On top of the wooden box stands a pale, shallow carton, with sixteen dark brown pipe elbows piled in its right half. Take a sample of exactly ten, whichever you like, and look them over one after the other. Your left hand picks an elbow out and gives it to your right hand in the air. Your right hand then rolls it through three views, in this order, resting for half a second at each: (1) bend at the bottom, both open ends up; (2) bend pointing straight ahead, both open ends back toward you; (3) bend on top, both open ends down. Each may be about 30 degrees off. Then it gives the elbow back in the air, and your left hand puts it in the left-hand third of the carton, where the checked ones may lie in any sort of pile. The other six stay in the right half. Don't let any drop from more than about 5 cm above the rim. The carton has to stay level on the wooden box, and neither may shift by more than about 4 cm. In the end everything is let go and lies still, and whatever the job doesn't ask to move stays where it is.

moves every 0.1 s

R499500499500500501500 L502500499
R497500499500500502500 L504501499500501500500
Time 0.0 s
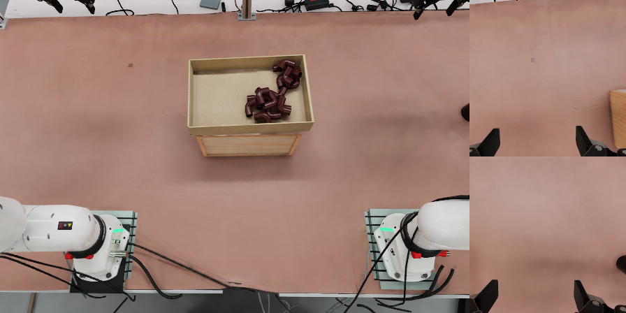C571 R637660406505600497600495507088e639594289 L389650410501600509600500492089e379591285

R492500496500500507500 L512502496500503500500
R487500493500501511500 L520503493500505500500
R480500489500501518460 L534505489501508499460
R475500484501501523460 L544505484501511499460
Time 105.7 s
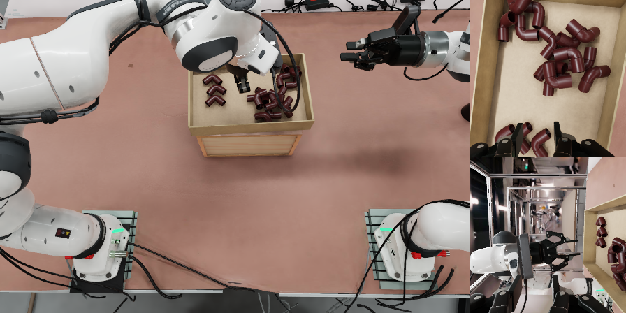C571 R567648370400499500499600500040e640590267 L502676368501599514519514403041e398598296

L526511501491515502500
L515506498495509501500
L508499494498507501500
L505495491499506501500
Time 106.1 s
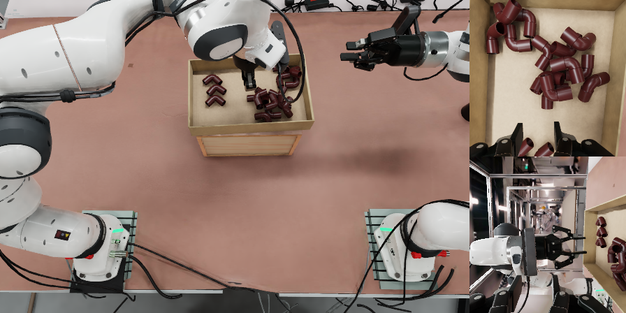C571 R567648370400499500499600500040e640590267 L507679371502600508512508401041e402604305

L505495490499506501500
L504498491499504501500
L502500494
L500501497
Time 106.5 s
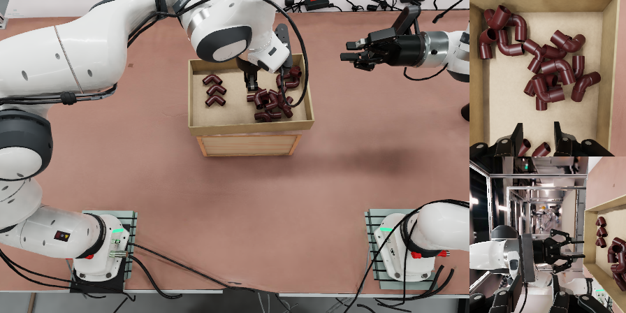C571 R567648370400499500499600500040e640590267 L508678368501600508508508401041e402604304

L498501500
L498501501
L498501501
hold
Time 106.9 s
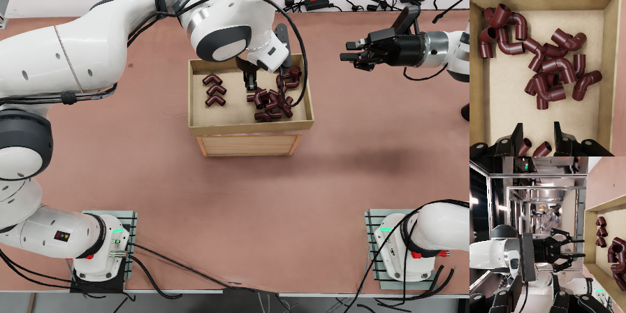C571 R567648370400499500499600500040e640590267 L507679369501600508508508401041e402604304

hold
L501500498
L501500497
L501500498
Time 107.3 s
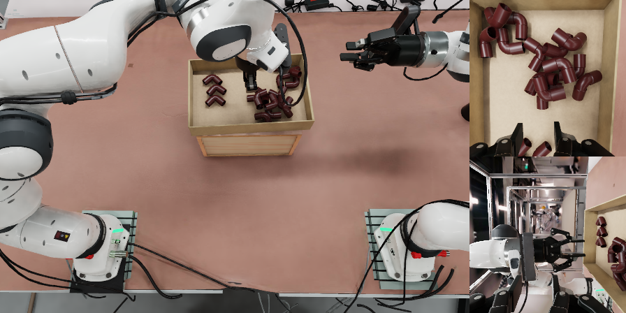C571 R567648370400499500499600500040e640590267 L507679368501600507508507401041e402604304

hold
hold
hold
hold
L499502500501501497500
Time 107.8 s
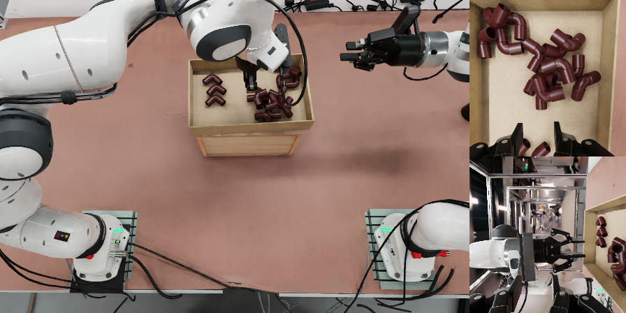C571 R567648370400499500499600500040e640590267 L508679368501600507508507401041e402604304

L497504500501501494500
L494513501501501490500
L487521502502501489500
L484530502503501489500
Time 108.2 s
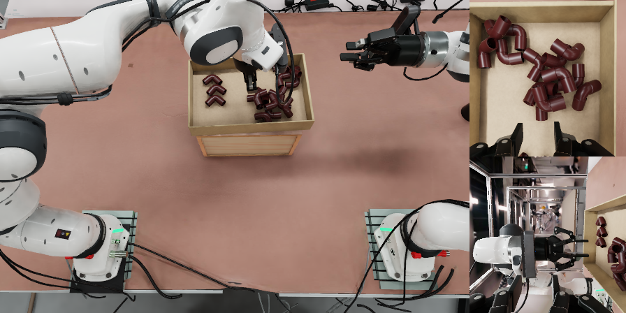C571 R567648370400499500499600500040e640590267 L510682369513599506507505400041e400602303

L485536500503501491500
L489535497502501495500
L494532495
L498521494
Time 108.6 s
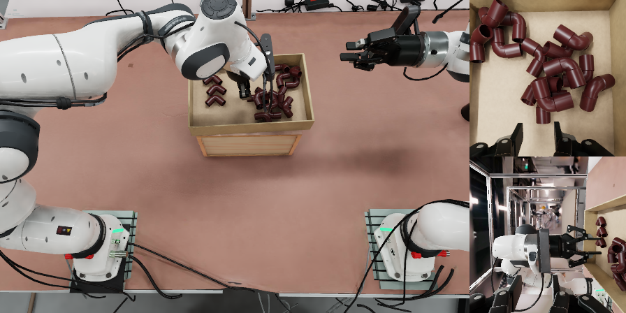C571 R567648370400499500499600500040e640590267 L507692370518598506507505400041e397600302

L500513496
L501507499
L501505500
L501504500
L501504500
L500504500
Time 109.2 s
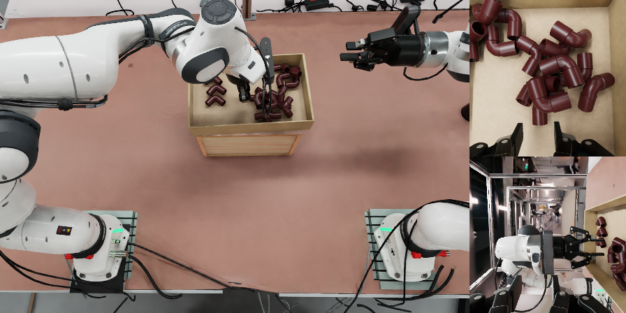C571 R567648370400499500499600500040e640590267 L507694369519598506507505400041e397600302

L500504500
L501507500
L501509501
L502517503
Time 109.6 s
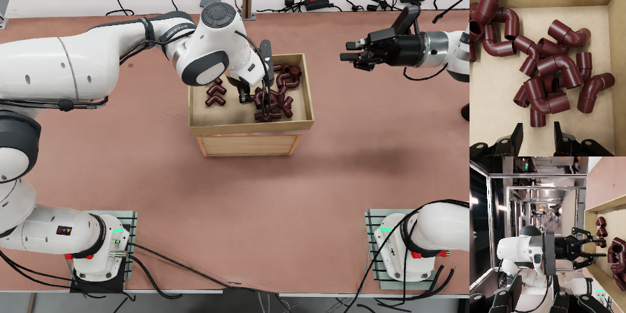C571 R567648370400499500499600500040e640590267 L507695369519598507506506400041e397600302

L504524504
L506525505
L507523504
L507515503
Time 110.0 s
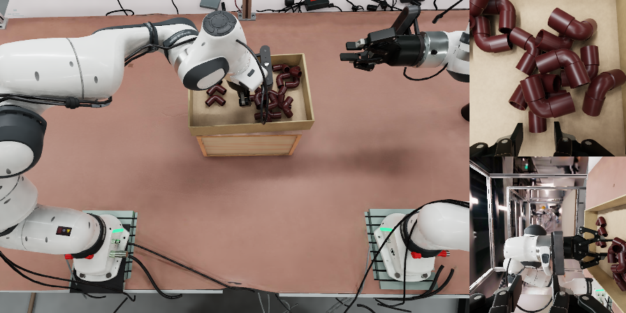C571 R567648370400499500499600500040e640590267 L507701369519598507505506400041e397602304

L506508502
L505503502
L504501503
L504500502
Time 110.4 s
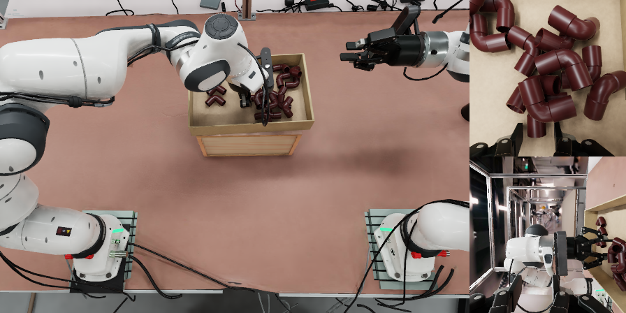C571 R567648370400499500499600500040e640590267 L508703369519598507506506400041e398603305

L503500502
L503500503500499500460
L502500503500500500460
L502500502500500500460
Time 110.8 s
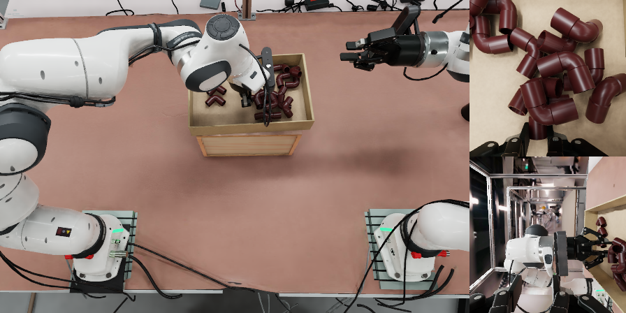C571 R567648370400499500499600500040e640590267 L509703370519598508507507400024e398603305

L501501500500500500476
L500500500500500500478
L499500499500500500478
L499500499500500500478
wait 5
L498500499
L491498499
L484496499
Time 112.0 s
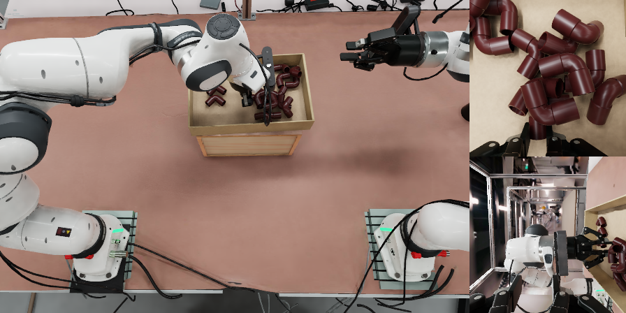C571 R567648371400499500499600500040e640590267 L509703370519598508507507400023e398603306

L474492499
L464489498
L464481496
L468473494
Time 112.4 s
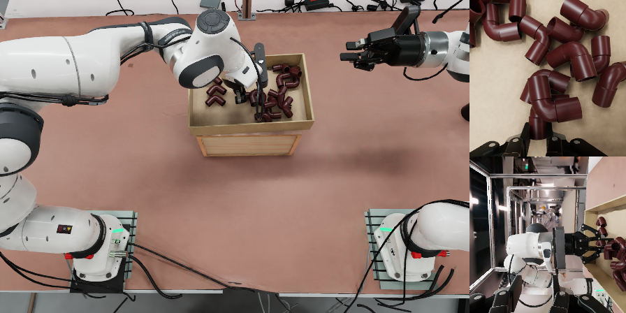C571 R567648370400499500499600500040e640590267 L503701372519598507508506400023e395601304

R497501499 L478456492501497501490
R493502499 L484443490500493501490
R473506499 L488425490498479502490
R454510499 L491411492496467501490
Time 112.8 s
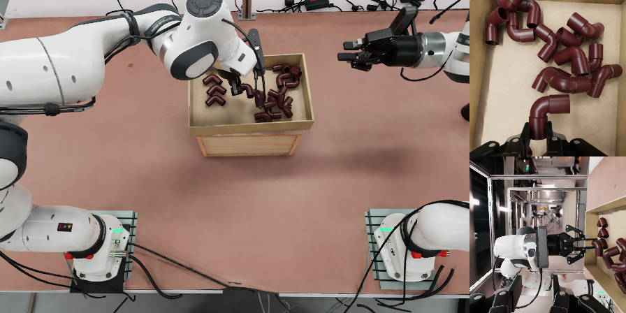C571 R564648371400498502498600500040e639590267 L500686372518598509520505402023e394597296

R430516498 L494411493495457501490
R415520497 L498417493495454500490
R409521497 L500438493495460499490
R409520500 L500457495496467499490
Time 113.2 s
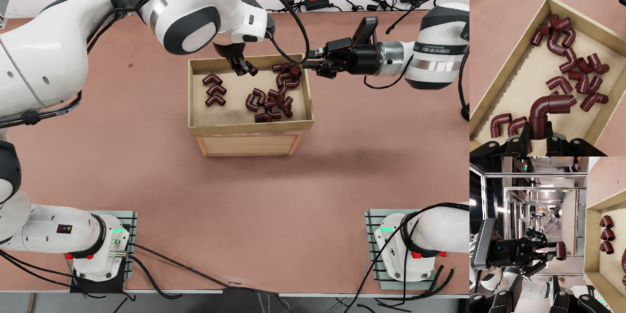C571 R539654369400499502499600500040e636590271 L500663371513598512560502420023e395595291

R425515504 L497477498498480499490
R440510507 L496490500499489500490
R464504510 L496496500499496501490
R481500511 L496498499
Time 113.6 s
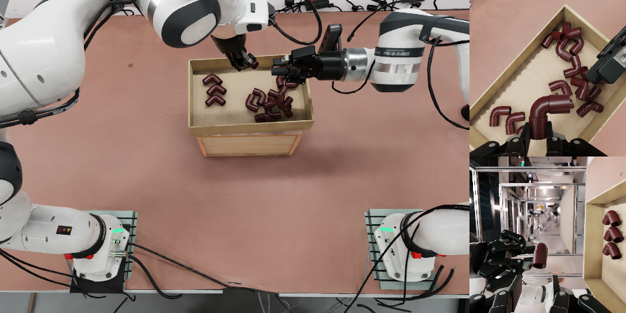C571 R522659368400500500500600499040e632591279 L499660371512598512570500429023e395595290

R493496510 L497497499
R497494507 L498497499
R498494505 L499497499
R498494505 L499497499
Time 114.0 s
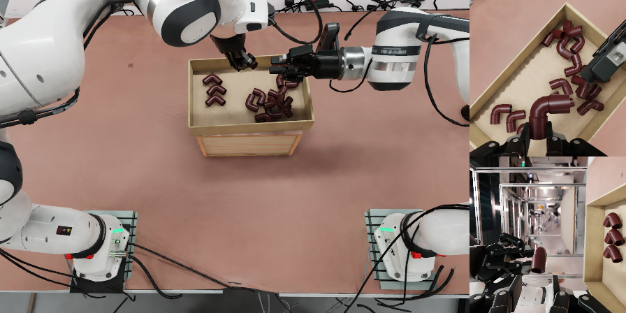C571 R521659370400499500499600499040e631592280 L499659371511599512571500429023e395595290

R498495504
R499497503
hold
hold
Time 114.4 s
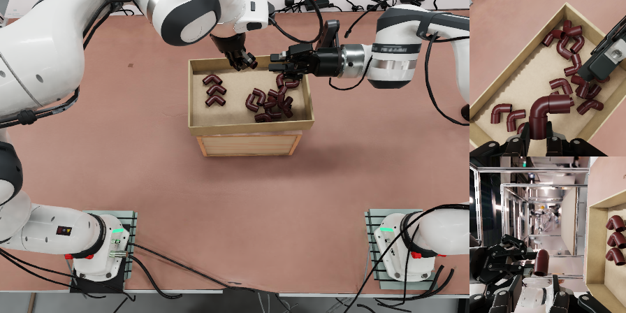C571 R521657370400499501499600501040e631592280 L499659371511599512571500429023e395595290

hold
hold
hold
hold
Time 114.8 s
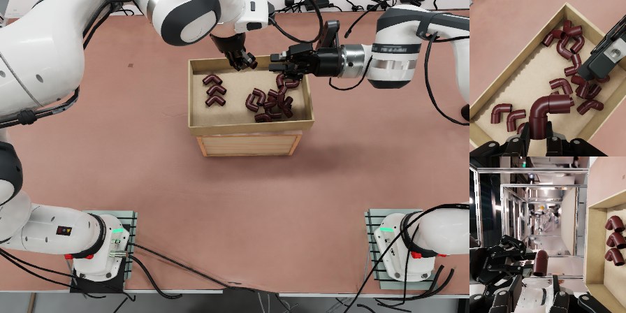C571 R521658371400499501499600500040e631592281 L499659371511599512571500429023e395595290

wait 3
R497500499499500499500
R494500500498500498500
R487500500496501497500
R482500501494501497500
R482500501494501497500
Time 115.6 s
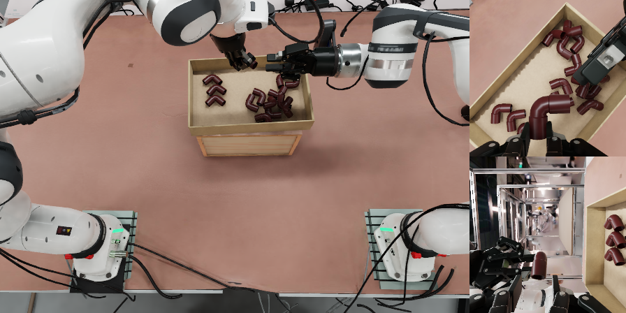C571 R518658371400501501501600498040e631592281 L499659371511599512571500429023e395595290

R483500501494501497500
R489500501495501498500
R493500501496501499500
R496500501
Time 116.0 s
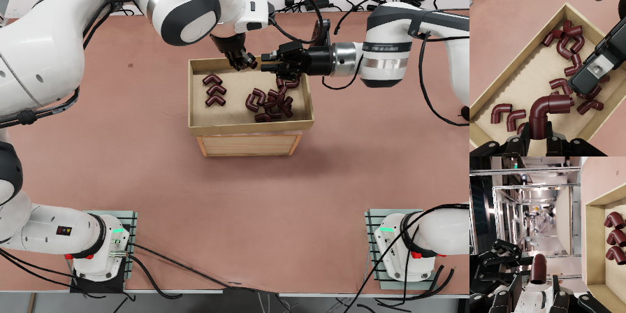C571 R515658371400503501503600495040e630592281 L499659371511599512571500429023e395595290

R497500501
R498500501
R498500501
R495500500
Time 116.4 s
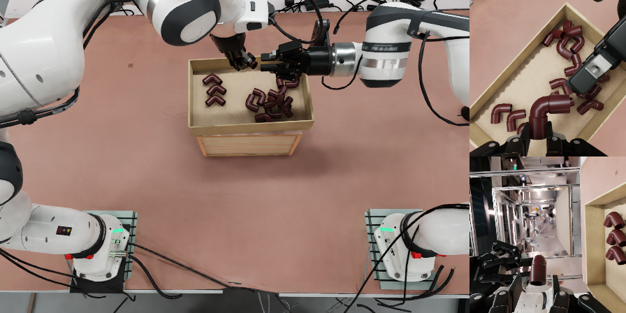C571 R514658371400503502503600493040e630592281 L499659371511599512571500429023e395595290

R493500500
R487500500
R482501501
R482501501
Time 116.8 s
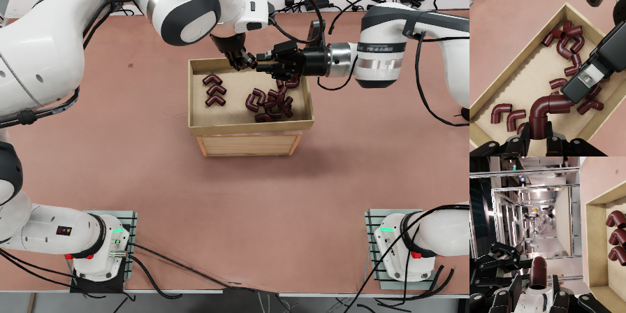C571 R511658371400503502503600493040e629593282 L499659371511599512571500429023e395595290

R484502501
R490501502
R496501502
R499500502
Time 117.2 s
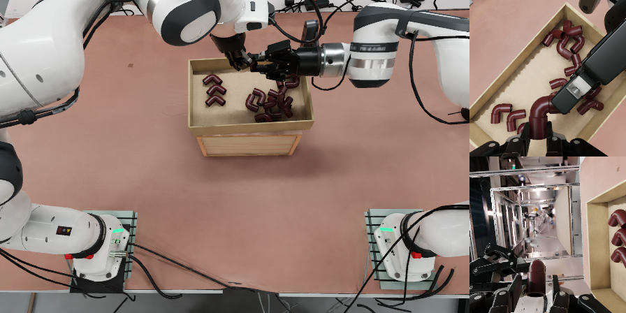C571 R508658371400503502503600492040e628593284 L499659371511599512571500429023e395595290

hold
R501500501501501500460
R501500501501501500460
R501500500501500500460
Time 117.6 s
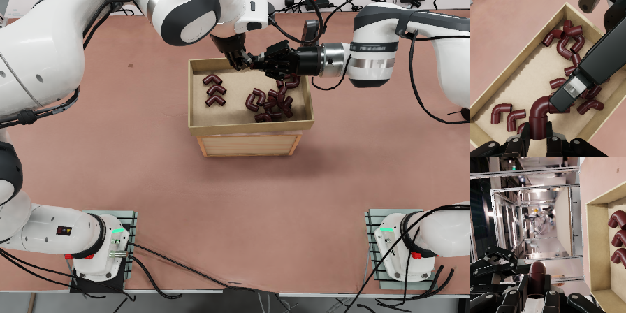C571 R508658371400503502503600492022e628593284 L499659371511599512571500429023e395595290

R500500499502500500477
R500500499502500500478
R500500499502500500478
hold
hold
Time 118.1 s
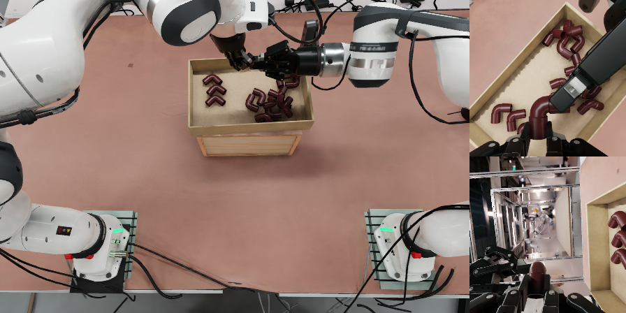C571 R508658371400503502503600493022e628593284 L499659371511599512571500429023e395595290

hold
hold
hold
hold
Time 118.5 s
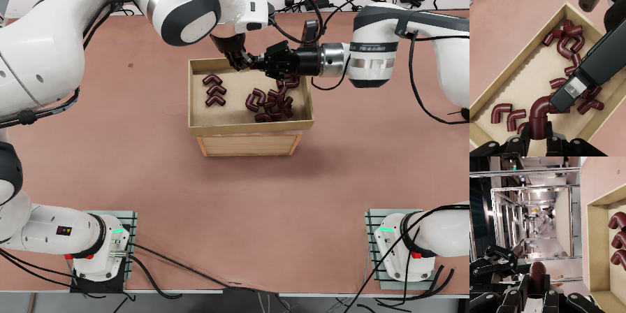C571 R507658371400503502503600494022e628593284 L499659371511599512571501429023e395595290

hold
hold
L500500500500500500518
L500500500500500500518
L500500500500500500518
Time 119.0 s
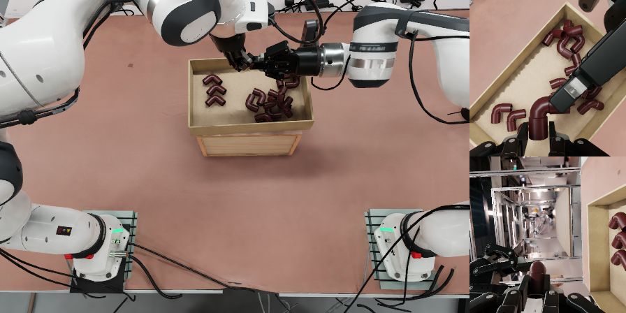C571 R507658371400503502503600494022e628593284 L499659371511599512571501429035e395595290

L500500500500500500512
R502500501
R503500502
R503500502
R503500501
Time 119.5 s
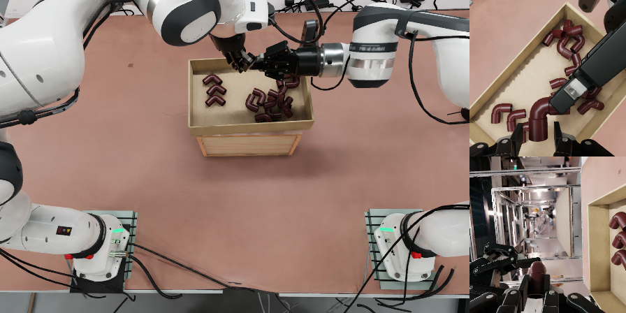C571 R507658371400503502503600494022e628593284 L499659371511599512571501429041e395595290

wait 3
L500499500
L500497500
L499485498
L497473497
R500499499488500500490 L496461495
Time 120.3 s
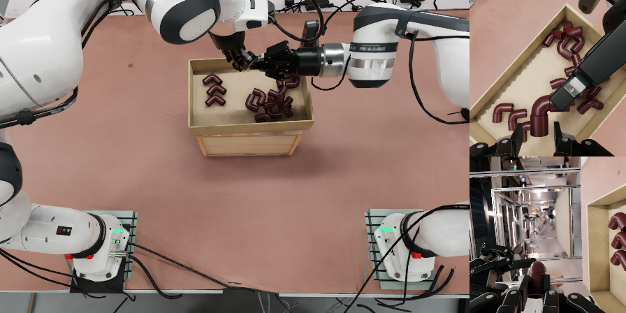C571 R508658371400503503503600493022e628593284 L498656371511599512571501429041e395595290

R500499499478500500490 L495454493
R500499499459500501490 L497464494
R500499499446501501490 L499476494499500498500
R500499499437501502490 L501489496
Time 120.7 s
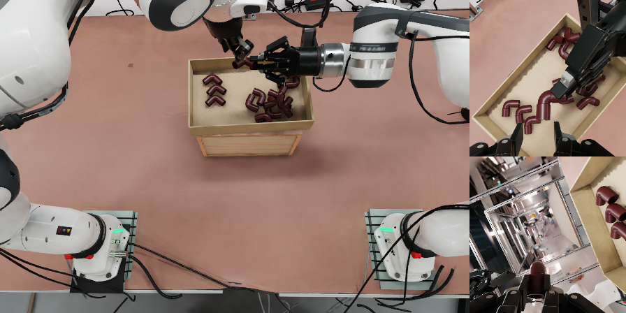C571 R508658371400503502502588452022e628593284 L497646370511598515571503429041e395594288

R500499499433501502490 L502497496498500498500
R500499499431501502490 L502499497498500497500
R500499499430501503490 L502500497498500497500
R500499500441501503490 L502500497498500497500
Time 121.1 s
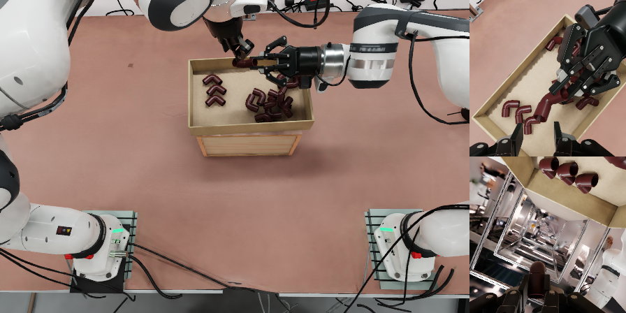C571 R508658371400503501500534406022e628593284 L497646370511598515571503429041e395594288

R500499500451500502490 L502500498499500497500
R500499500470500502490 L501500498499500497500
R500499500484500502490 L501500498499500497500
R500500500493500501490
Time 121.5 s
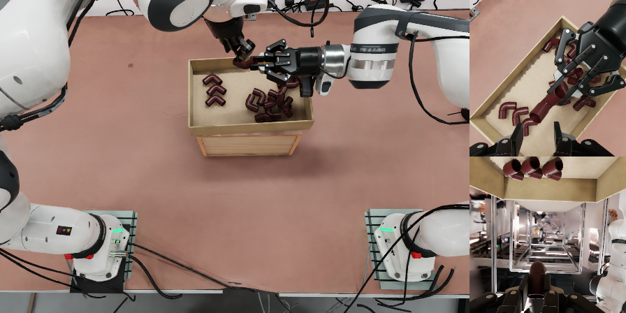C571 R508658371400502501499503400022e628593284 L498646369513598514570500429041e395594288

R499500500497500501490 L497500500
L498500500
hold
hold
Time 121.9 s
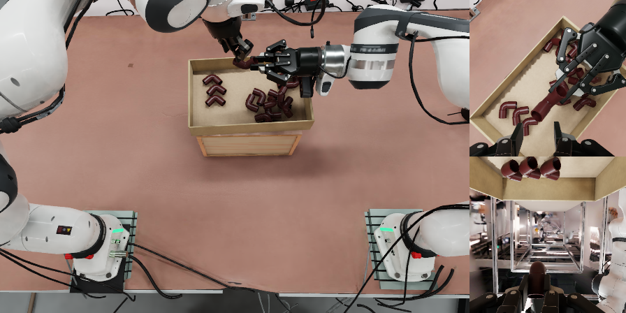C571 R508658371400502501499501400022e628593284 L497646369514598514571500429041e394594286

hold
hold
hold
hold
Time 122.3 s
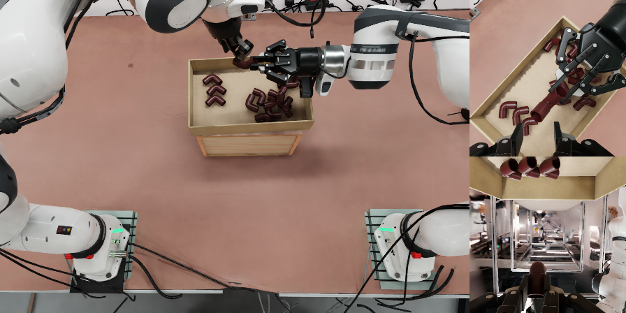C571 R508658371400501501499501400022e628593284 L497646369514598514571500429041e394594286

hold
R500501501511500500490
R500501501522500500490
R500501501543499500490
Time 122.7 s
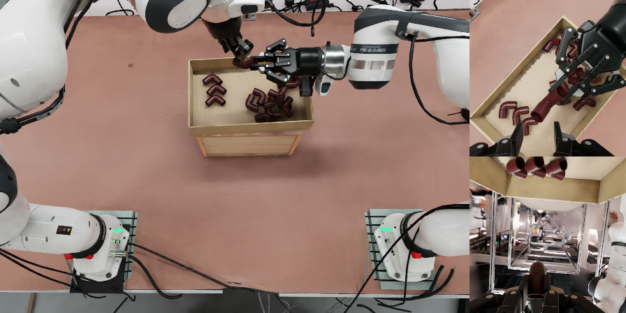C571 R508658371400501501499513401022e628593284 L497646369514598514571500429041e394594286

R500501501559499500490
R499501501569499500490
R499501501573499500490
R499501501575499500490
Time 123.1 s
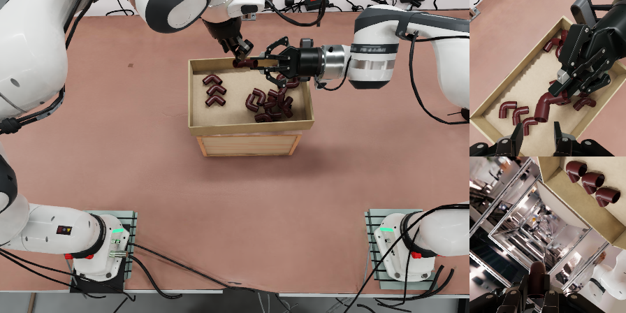C571 R508658371400501502500573432022e628593284 L497646369514598514571500429041e394594286

R499501501575499500490
R499501502564499500490
R499501502553499500490
R499501502534499500490
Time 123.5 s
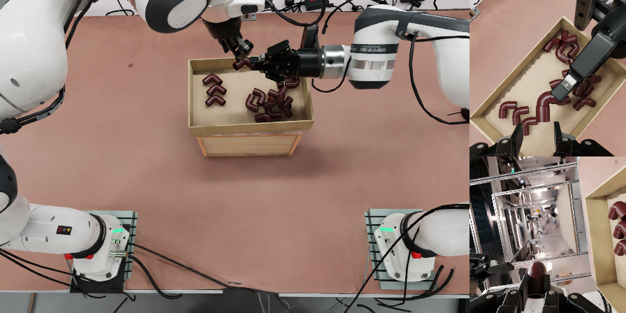C571 R508658370400501502501599487022e628593284 L497646369514598514571500429041e394594286

R499501502520499500490
R500501503510499499490
R500501503506499499490
R500501503504499499490
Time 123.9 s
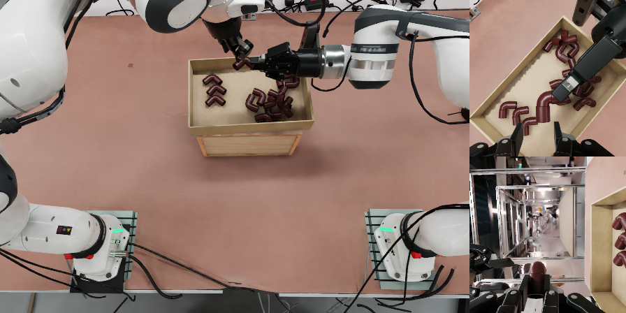C571 R508658370400501502501600497022e628593284 L497646369514598514571500429041e394594286

R499501502504499499490
R499501502503499499490
R499501502
R499502501
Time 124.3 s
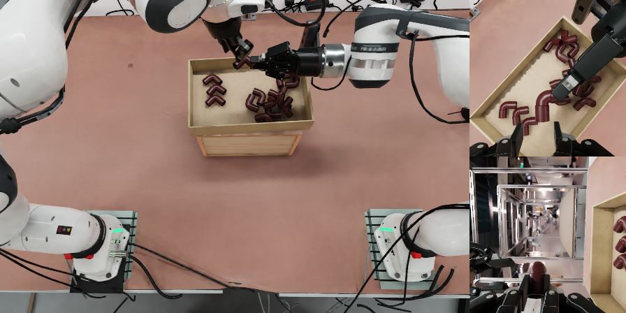C571 R508657371400501502501600500022e628593284 L497646369514598514571500429041e394594286

R499502501
R499502500
R499501499
R499501498511500500490
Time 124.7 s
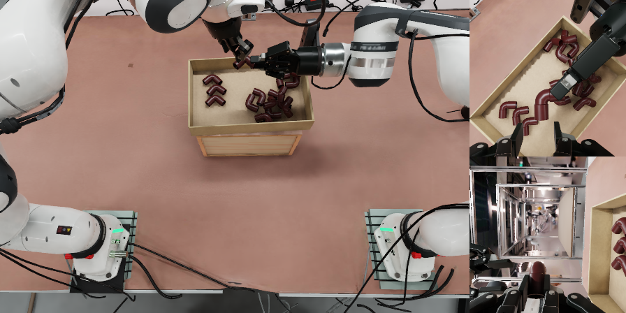C571 R508658372400501501501600502022e628593285 L497646369514598514571500429041e394594286

R499500498522500500490
R499500498542500500490
R500500499557500500490
R500499500566500500490
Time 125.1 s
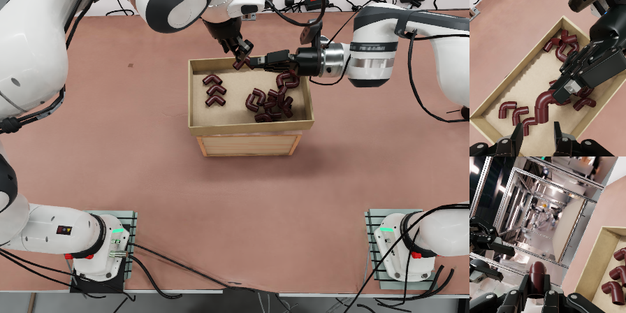C571 R508658371400501501501590545022e628593285 L497646369514598514571500429041e394594286

R500499500570500500490
R500499500572500500490
R500499499573500500490
R500499499562500500490
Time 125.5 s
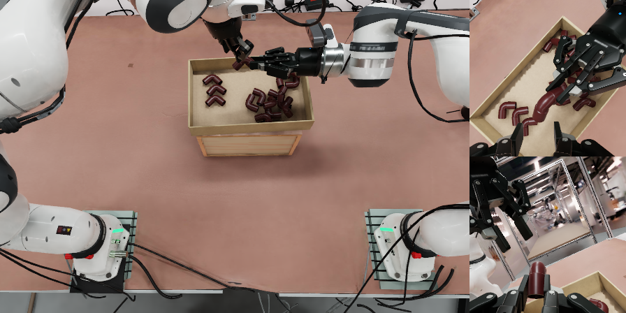C571 R508658371400500501501535594022e628593285 L498646369514598514570500429041e394594286

R500499499551500500490
R501499499531500499490
R501498499516501499490
R501498499506501499490
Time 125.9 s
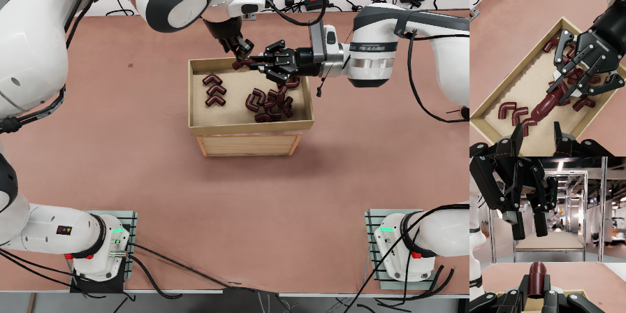C571 R507658371400500501501501600022e628593285 L498646370514598514570500429041e394594287

hold
hold
hold
hold
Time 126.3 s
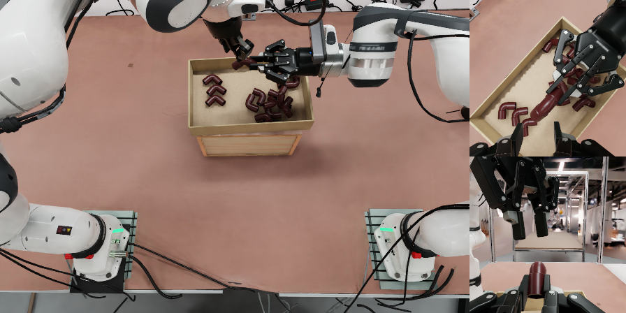C571 R507658371400500501501500600022e628593285 L498646369514598514570500429041e394594287

R501499499
R502498499
R502498499
R502498499
